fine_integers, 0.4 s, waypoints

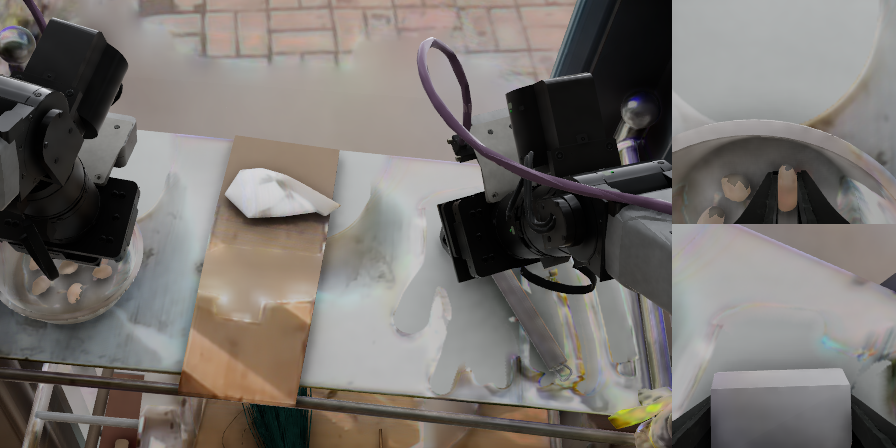R 462 -200 14, 50 16 -85, 30 -95 0, 60. L 450 148 16, 25 -5 -97, -21 -98 0, 9. Camera -6 2 714, 56 -8 -82, -5 -100 6
46155,-19985,1437,-29110,-4434,-8284,6022,44987,14784,1637,30728,-3343,4028,875

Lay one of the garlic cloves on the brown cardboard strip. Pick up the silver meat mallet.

45664,-20299,10320,-28586,-3168,-10664,4036,43492,12668,10363,29504,-3865,6972,608
